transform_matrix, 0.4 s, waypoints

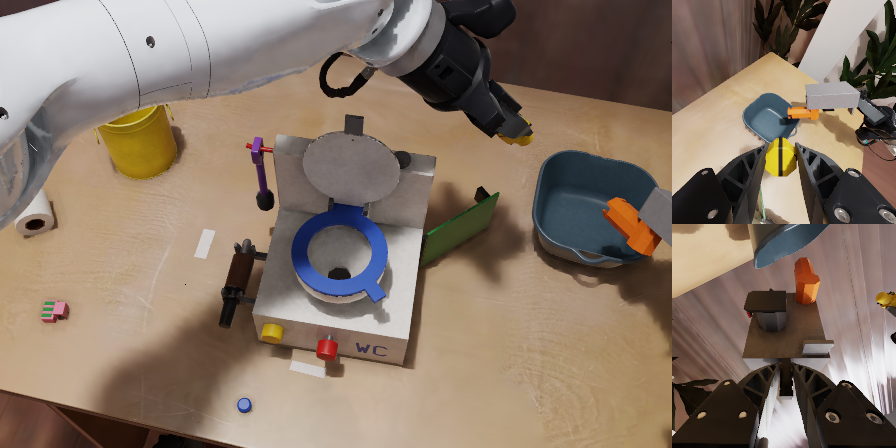R 480 -371 194, 97 16 20, -23 88 42, 12. L 575 -120 243, 16 -69 -71, -82 -50 29, 30. Camera 93 -59 809, 49 12 -86, 24 -97 0
right matrix: 0.110 -0.228 0.967 0.480 0.454 0.877 0.155 -0.371 -0.884 0.422 0.200 0.194; gripper: 0.012
left matrix: 0.552 -0.818 0.163 0.575 -0.532 -0.495 -0.687 -0.120 0.643 0.292 -0.708 0.243; gripper: 0.030

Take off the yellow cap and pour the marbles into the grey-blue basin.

right matrix: 0.193 -0.354 0.915 0.495 -0.059 0.927 0.371 -0.317 -0.979 -0.125 0.158 0.190; gripper: 0.000
left matrix: 0.552 -0.817 0.165 0.575 -0.530 -0.496 -0.688 -0.119 0.644 0.293 -0.707 0.244; gripper: 0.018
